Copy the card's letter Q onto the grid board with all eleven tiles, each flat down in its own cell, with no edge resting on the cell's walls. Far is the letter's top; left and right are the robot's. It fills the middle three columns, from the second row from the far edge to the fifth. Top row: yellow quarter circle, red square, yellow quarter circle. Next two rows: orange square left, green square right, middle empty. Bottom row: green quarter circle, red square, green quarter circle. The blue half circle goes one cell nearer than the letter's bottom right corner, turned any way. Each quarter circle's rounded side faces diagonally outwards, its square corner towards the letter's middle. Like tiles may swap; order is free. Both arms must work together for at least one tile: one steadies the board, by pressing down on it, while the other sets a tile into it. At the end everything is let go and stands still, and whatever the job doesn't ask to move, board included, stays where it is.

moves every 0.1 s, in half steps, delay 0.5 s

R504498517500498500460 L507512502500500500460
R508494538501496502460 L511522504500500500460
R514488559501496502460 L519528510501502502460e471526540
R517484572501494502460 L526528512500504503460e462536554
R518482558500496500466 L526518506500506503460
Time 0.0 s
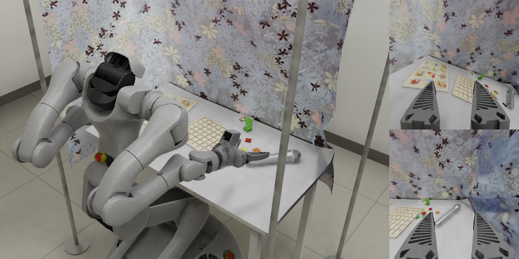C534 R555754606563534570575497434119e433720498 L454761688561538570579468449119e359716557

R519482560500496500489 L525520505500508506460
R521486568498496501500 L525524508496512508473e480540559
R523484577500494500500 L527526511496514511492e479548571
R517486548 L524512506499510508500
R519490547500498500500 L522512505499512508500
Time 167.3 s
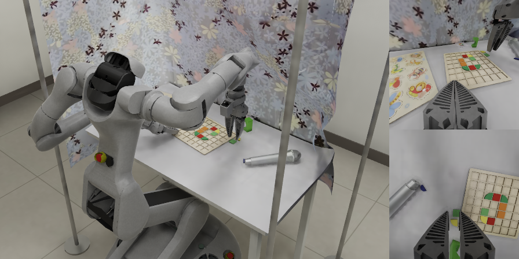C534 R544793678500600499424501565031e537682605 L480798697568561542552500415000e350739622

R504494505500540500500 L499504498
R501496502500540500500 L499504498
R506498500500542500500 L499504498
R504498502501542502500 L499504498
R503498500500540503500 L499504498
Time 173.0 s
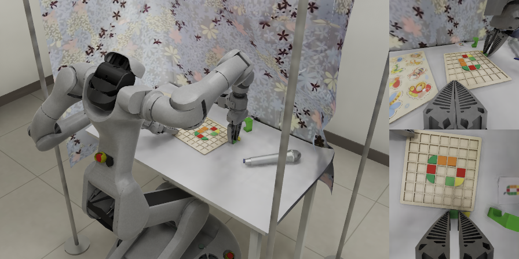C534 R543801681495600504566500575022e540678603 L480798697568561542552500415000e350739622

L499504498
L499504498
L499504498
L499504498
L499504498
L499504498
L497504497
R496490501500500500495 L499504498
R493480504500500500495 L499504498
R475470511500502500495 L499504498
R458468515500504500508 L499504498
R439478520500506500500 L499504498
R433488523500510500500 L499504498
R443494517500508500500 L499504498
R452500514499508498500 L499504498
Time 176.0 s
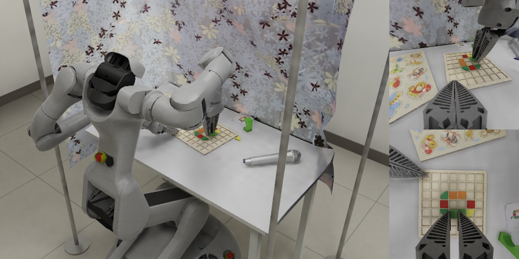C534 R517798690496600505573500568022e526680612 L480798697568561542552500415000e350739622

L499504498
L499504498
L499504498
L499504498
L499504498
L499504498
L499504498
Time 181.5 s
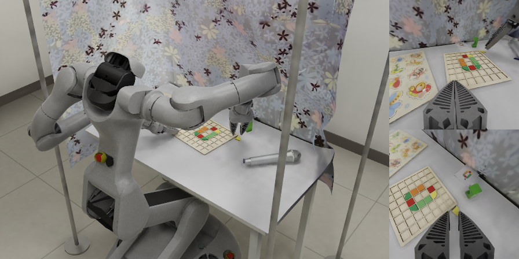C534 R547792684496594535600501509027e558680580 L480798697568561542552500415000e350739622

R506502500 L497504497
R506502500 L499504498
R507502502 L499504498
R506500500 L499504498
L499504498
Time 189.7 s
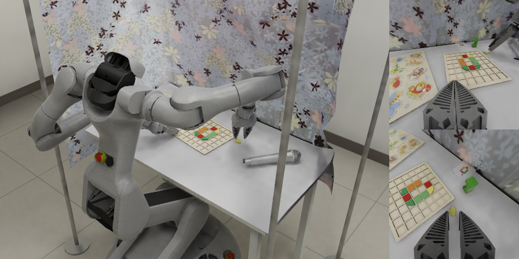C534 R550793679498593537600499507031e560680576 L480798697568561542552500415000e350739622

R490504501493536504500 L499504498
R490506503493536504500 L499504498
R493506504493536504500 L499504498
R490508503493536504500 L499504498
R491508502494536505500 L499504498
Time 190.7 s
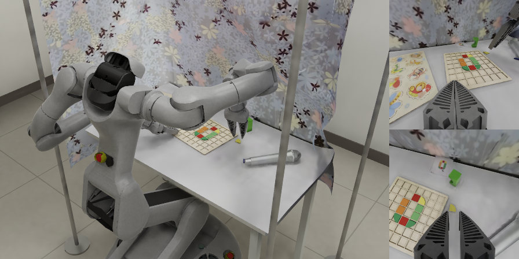C534 R548792678512597520587499451031e555681585 L480798697568561542552500415000e350739622

R496508498 L499504498
R496506498 L497504497
R497504497 L499504498
L499504498
L499504498
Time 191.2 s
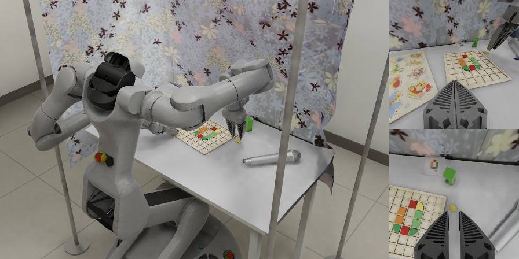C534 R547794679513598517581500441031e553681588 L480798697568561542552500415000e350739622

L499504498
L499504498
L499504498
L499504498
R505510506 L499504498
R509516511500504500500 L499504498
R508516512 L499504498
R502510509 L499504498
R500510506 L499504498
R498512504 L499504498
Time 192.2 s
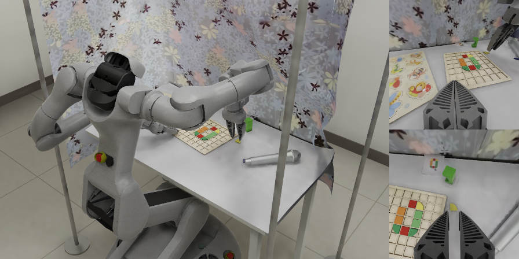C534 R547795679513598516580500440031e553682589 L480798697568561542552500415000e350739622

R501512504 L499504498
R501512504 L499504498
R503510503 L497504497
R503508503 L499504498
R503506503 L499504498
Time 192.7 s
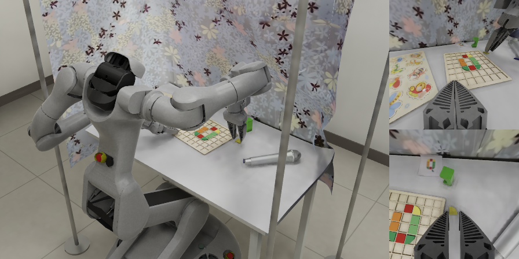C534 R548798680513598516579500438031e552684590 L480798697568561542552500415000e350739622

R500504503 L499504498
L499504498
L499504498
L497504497
L499504498
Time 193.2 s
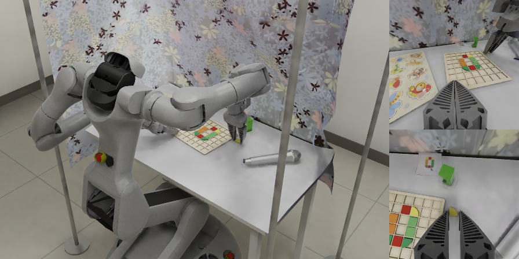C534 R549800681513598516579500438031e551686591 L480798697568561542552500415000e350739622

L499504498
L499504498
L499504498
L499504498
L497504497
R500500500500500500488 L499504498
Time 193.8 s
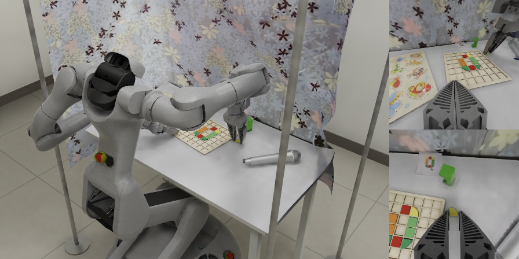C534 R549800681513598516579500439031e551686591 L480798697568561542552500415000e350739622

R500500500500500500488 L499504498
R500500500500500500494 L499504498
L499504498
L499504498
L499504498
L499504498
L499504498
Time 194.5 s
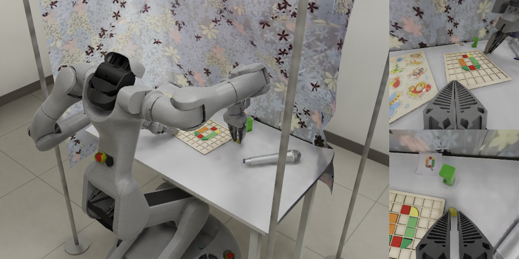C534 R549800681513598516579500439022e551686591 L480798697568561542552500415000e350739622

L497504497
L497504497
L499504498
L499504498
L499504498
L499504498
R495488504500500500495 L499504498
R491476511500500500495 L499504498
R474470525500494500495 L499504498
R461472538501486502508 L499504498
R460480539503474500500 L499504498
R466484537502464499500 L499504498
R469488532502460499500 L499504498
R471488530503460500500 L497504497
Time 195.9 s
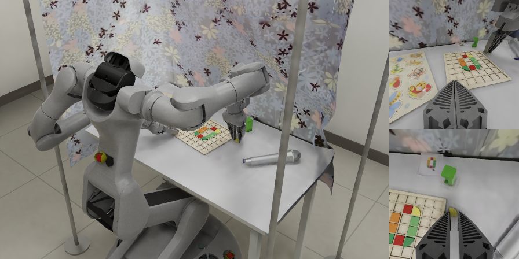C534 R547798683513598516580499440021e550685593 L480798697568561542552500415000e350739622

R474490528503460500500 L497504497
R475490526502460499500 L499504498
R474492525502460499500 L499504498
R474494525503460500500 L499504498
R475494524503460500500 L499504498
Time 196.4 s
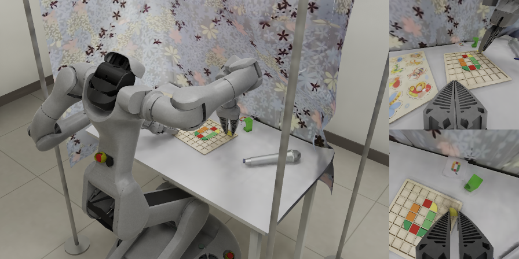C534 R538795690507598521594500467021e544684599 L480798697568561542552500415000e350739622

R478496521502460499500 L499504498
R478496524503460500500 L497504497
R477494525503462500500 L499504498
R478494529504462499500 L499504498
R476494531506460500500 L499504498
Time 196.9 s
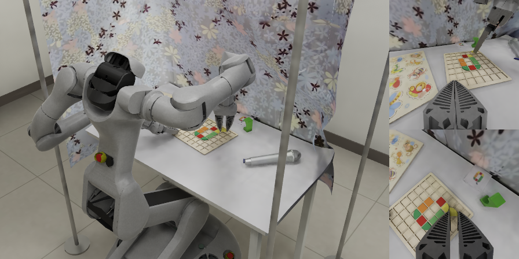C534 R532795696499597524600501503022e539683604 L480798697568561542552500415000e350739622

R475496532504460502500 L499504498
R475496532504460502500 L499504498
R469500532504462502500 L499504498
R469504526504466502500 L499504498
R479504518503478500500 L499504498
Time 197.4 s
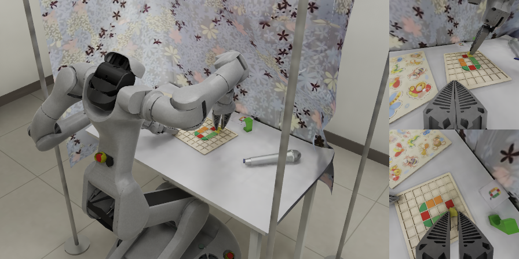C534 R527796700490597523593501537022e534683607 L480798697568561542552500415000e350739622

R483506514501486502500 L497504497
R485506513501490502500 L499504498
R485506513501492502500 L499504498
R486506512500492500500 L499504498
R488504510500492500500 L499504498
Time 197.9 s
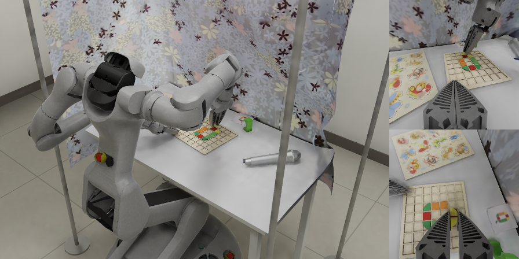C534 R522796706483596521578500562022e528687611 L480798697568561542552500415000e350739622

R487508509 L497504497
R491510508 L499504498
R491510505e487518500 L499504498
R493506504e499504498 L499504498
R488498508 L499504498
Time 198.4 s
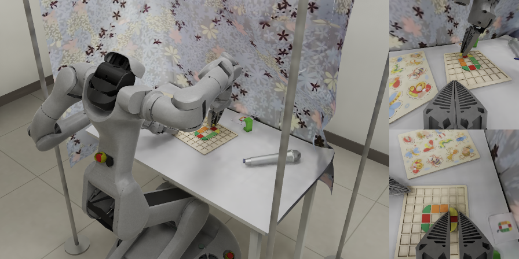C534 R519797708482596519574501567022e523694612 L480798697568561542552500415000e350739622

R488498508 L497504497
R490498503 L497504497
R494498502e507494499 L499504498
Re507492499 L499504498
R498496504 L499504498
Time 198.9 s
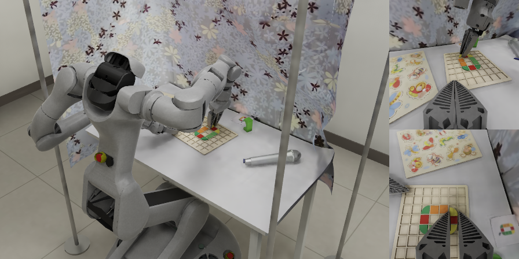C534 R519798709482596519574500568022e519698613 L480798697568561542552500415000e350739622

R500498503 L499504498
L499504498
L497504497
L497504497
L499504498
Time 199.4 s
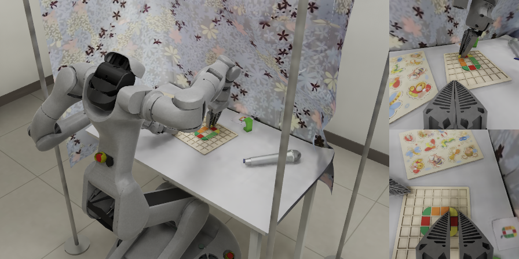C534 R518798709481596519573501568022e519698613 L480798697568561542552500415000e350739622

R501498504 L499504498
R501500504 L499504498
L499504498
R499506496 L499504498
R499504496 L499504498
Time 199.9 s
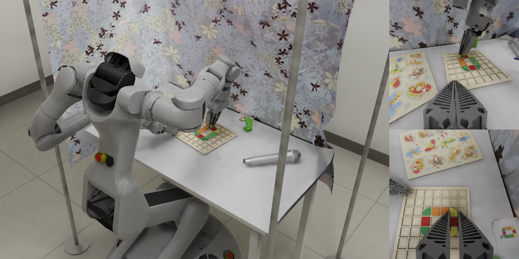C534 R518798709481596519573501568022e519698613 L480798697568561542552500415000e350739622

R499504496 L499504498
L497504497
L499504498
L499504498
L499504498
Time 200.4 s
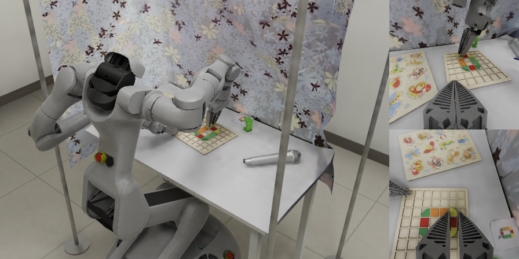C534 R518798710481596520573500568022e518699613 L480798697568561542552500415000e350739622

L499504498
L499504498
L499504498
L499504498
L499504498
R502502499 L497504497
L499504498
L499504498
L499504498
L499504498
L499504498
L497504497
L497504497
L499504498
L499504498
L499504498
L499504498
L499504498
R498500501500500500514 L499504498
R498500501500500500505 L497504497
L499504498
L499504498
L499504498
L499504498
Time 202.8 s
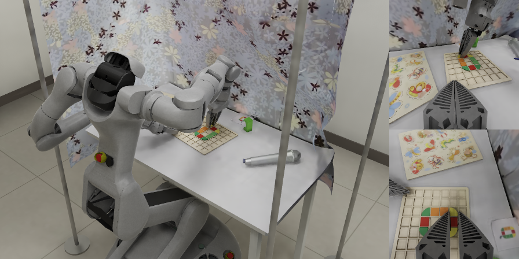C534 R518798710481596520573500568028e518699613 L480798697568561542552500415000e350739622

L499504498
L497504497
L497504497
R502484499 L499504498
R502470499 L499504498
R513448481 L499504498
R522432461e596320477 L499504498
R523436465e576356475 L499504498
R514448483e543416479 L497504497
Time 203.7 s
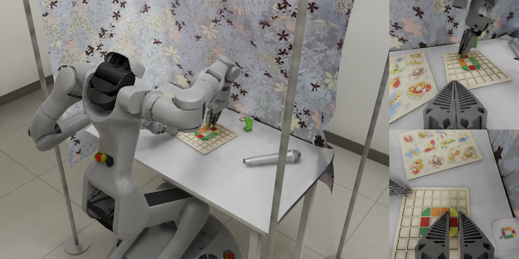C534 R518798709481596520573501568027e520695612 L480798697568561542552500415000e350739622

R507474499 L497504497
R501492504 L499504498
R500494503 L499504498
R500494503 L499504498
R497496503 L499504498
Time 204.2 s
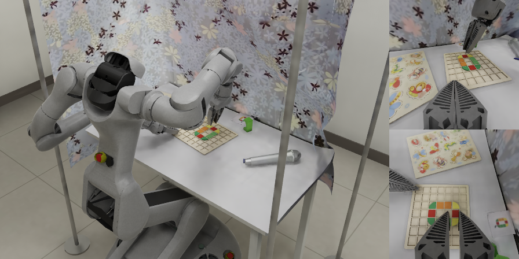C534 R521789704482596519573500568027e529678611 L480798697568561542552500415000e350739622

R496498501 L497504497
L497504497
L499504498
L499504498
R503500497e503496497 L499504498
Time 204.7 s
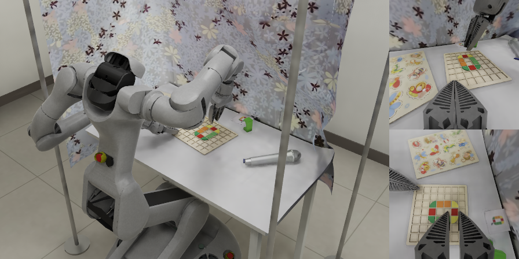C534 R521788704482596519573500568027e530676610 L480798697568561542552500415000e350739622

R512502490500502500500e510486494 L499504498
R527506477500506497500e520470486 L497504497
R541508462500508497500e529454478 L499504498
R553508445500512497500e534442469 L499504498
R564506433500518497500e536432462 L499504498
R569504418499524498500e535426455 L499504498
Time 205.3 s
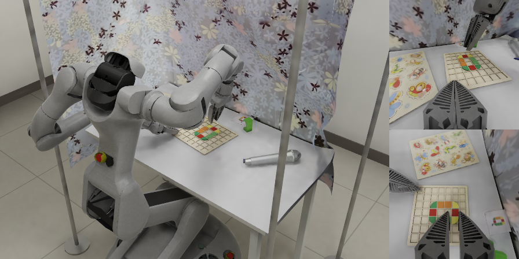C534 R521788704481596520574500568027e532673609 L480798697568561542552500415000e350739622

R570500406500528500500e534422447 L499504498
R568496395500534500500e532420439 L497504497
R565494388500538500500e528424434 L499504498
R556492384500540500500e522428434 L499504498
R543490387500540500500e517436433 L499504498
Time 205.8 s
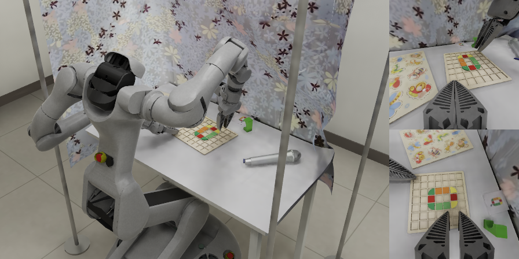C534 R534791689486597522582499557027e539660601 L480798697568561542552500415000e350739622

R533490396501538502500e512446440 L499504498
R524492411500532503500e509456448 L497504497
R514492433498524501500e506470461 L497504497
R508494459500514500500e502482475 L499504498
R503496482500506500500e501492489 L499504498
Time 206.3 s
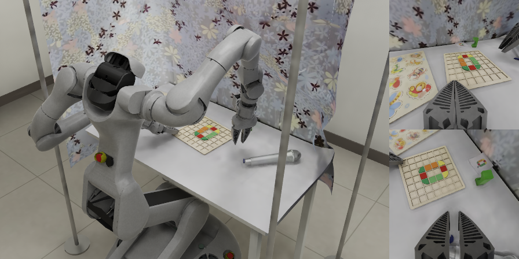C534 R549791661494597525596499527027e545644587 L480798697568561542552500415000e350739622

R503498495 L499504498
L499504498
L499504498
R502502496 L497504497
R502502496 L499504498
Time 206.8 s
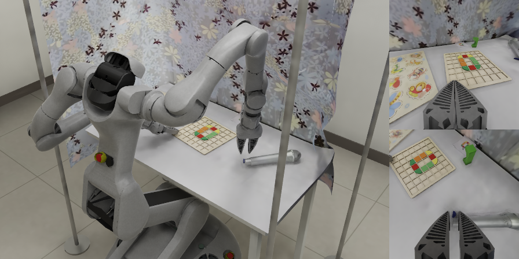C534 R552790647497597526600500509027e547637578 L480798697568561542552500415000e350739622

L499504498
L499504498
L499504498
L497504497
R500510503500500500473 L499504498
R500520506500500500473 L499504498
R498528507500500500491e526538491 L499504498
R495526510e534544484 L499504498
R499526498 L497504497
R497522500 L499504498
R497514503e523530483 L499504498
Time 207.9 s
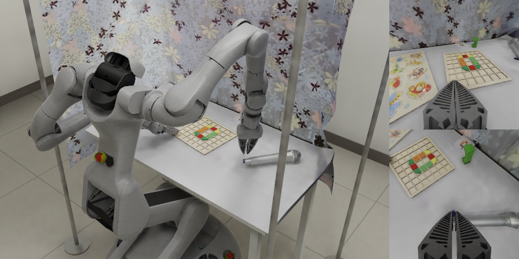C534 R553792647498597526600500508000e548639578 L480798697568561542552500415000e350739622

R498510504e526534475 L499504498
R502514496 L499504498
R500516497 L499504498
R498514501e517530486 L497504497
R498510504e519532482 L497504497
